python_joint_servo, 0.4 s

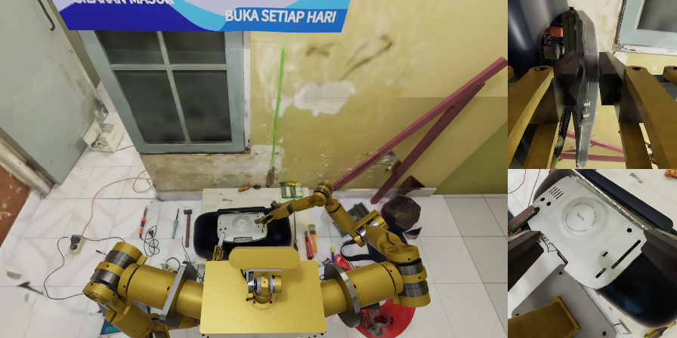R joints -59 74 65 -105 45 90 10, 392 -24 521, 17 58 -79, 72 -62 -30, 91. L joints 103 106 -44 -40 -47 -76 -49, 326 175 406, 98 -19 1, 0 9 100, 14. Camera -183 32 1787, 56 -1 -83, -1 -100 1
right.servo_j([-1.038, 1.292, 1.130, -1.837, 0.789, 1.579, 0.171])
right.gripper.move(0.091)
left.servo_j([1.792, 1.857, -0.764, -0.705, -0.825, -1.322, -0.852])
left.gripper.move(0.014)

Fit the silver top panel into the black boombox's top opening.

left.servo_j([1.750, 1.855, -0.718, -0.631, -0.883, -1.363, -0.881])
left.gripper.move(0.000)
